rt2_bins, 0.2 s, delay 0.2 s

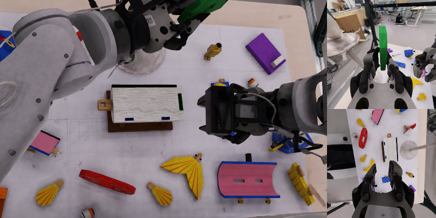R 305 -63 233, 11 58 -81, 99 -6 10, 36. L 451 -26 343, 41 -90 -14, -91 -41 -5, 13. Camera 147 199 852, 26 -28 -92, -8 -96 27

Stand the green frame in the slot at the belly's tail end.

0 128 128 128 128 128 128 180 116 147 127 128 128 128 255
